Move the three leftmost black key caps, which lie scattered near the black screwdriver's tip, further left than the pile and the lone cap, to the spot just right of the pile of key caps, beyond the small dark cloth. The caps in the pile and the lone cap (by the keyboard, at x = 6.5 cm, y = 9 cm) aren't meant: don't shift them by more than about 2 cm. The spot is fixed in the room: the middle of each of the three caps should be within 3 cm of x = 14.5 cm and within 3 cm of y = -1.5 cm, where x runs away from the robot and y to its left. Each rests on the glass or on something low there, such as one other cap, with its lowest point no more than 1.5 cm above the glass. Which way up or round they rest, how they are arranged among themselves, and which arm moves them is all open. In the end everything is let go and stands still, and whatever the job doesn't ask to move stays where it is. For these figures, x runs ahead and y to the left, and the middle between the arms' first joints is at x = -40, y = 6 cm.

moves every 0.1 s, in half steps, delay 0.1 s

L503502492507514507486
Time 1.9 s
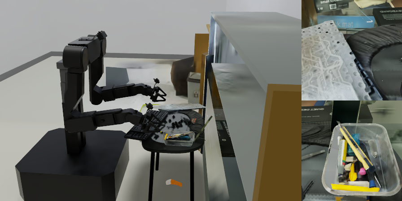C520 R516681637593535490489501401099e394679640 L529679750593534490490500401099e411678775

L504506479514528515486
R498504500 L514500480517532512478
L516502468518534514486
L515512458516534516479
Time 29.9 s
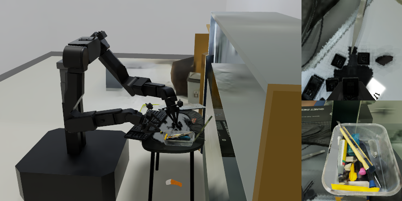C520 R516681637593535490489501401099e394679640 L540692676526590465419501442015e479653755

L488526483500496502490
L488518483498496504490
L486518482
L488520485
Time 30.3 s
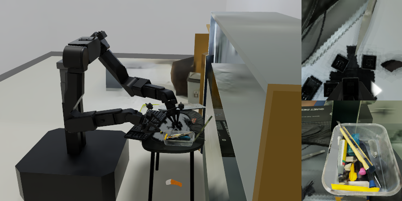C520 R516681637593535490489501401099e394679640 L540696676527590466422500438015e478654754

L489520489
L489522489
L489516489
L489508489
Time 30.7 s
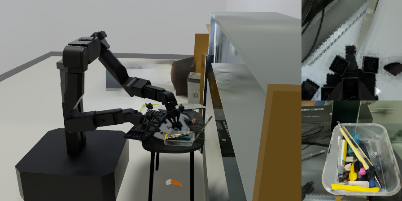C520 R516681637593535490489501401099e394679640 L540699676527590466422500437015e478654754

L488504487
L488504487
L488504487
L488504487e502498498
L491502489e504496500
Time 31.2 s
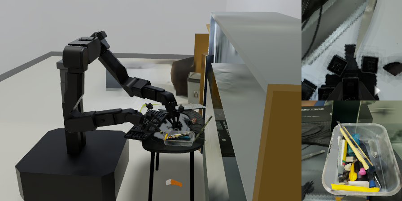C520 R516681637593535490489501401099e394679640 L540700675527590466422500437015e478654753

L497498494
L502496500
L502496502
L502496502
L504494500
L504494500
L502496502
L502494500
L502494500
L504494500
L502494500
L502496500
L502496500
L502494500
L502496500
L504494500
L502494500
L502496500
L502496500
L502494500498498500514
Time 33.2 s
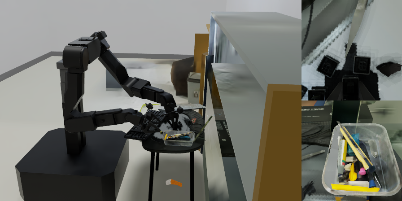C520 R516681637593535490489501401099e394679640 L538701674526591467422500438015e478654753

L502494500498500500512
L502494500498500498510
L504494500
L502494500
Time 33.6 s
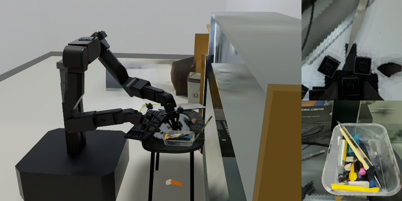C520 R516681637593535490489501401099e394679640 L538701674527590467422500438026e478654753

L502494500
L502476502
L502460502
L500428502
L497408512
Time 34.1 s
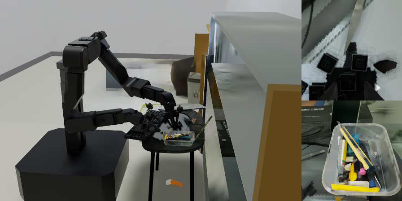C520 R516681637593535490489501401099e394679640 L537698674525591468422500438026e478654753

L499402522495500494523
L497408529493500495523
L502438518493500495513
L509464509493498495500e510490521
